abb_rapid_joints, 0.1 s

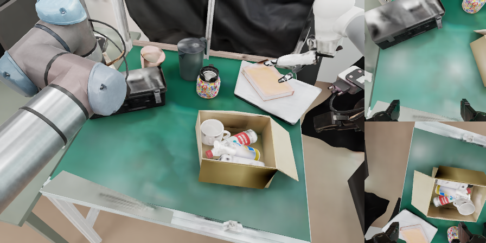R joints 45 -127 110 -94 -70 -41, 375 -357 433, 49 1 -87, -1 100 0, 87. L joints 63 -96 93 -99 -85 163, 515 213 379, 21 -2 -98, -17 -99 -2, 87. Camera 0 -1 892, 65 0 -76, 0 -100 0
T_ROB_R: MoveAbsJ [45.3,-126.8,109.7,-93.8,-69.7,-40.7], vmax, fine, tool0;
T_ROB_R: g_MoveTo 87.2;
T_ROB_L: MoveAbsJ [62.7,-95.7,92.6,-98.6,-85.4,163.4], vmax, fine, tool0;
T_ROB_L: g_MoveTo 87.5;

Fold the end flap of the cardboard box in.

T_ROB_R: g_MoveTo 87.3;
T_ROB_L: MoveAbsJ [68.7,-108.9,104.6,-102.2,-82.9,150.7], vmax, fine, tool0;
T_ROB_L: g_MoveTo 87.6;
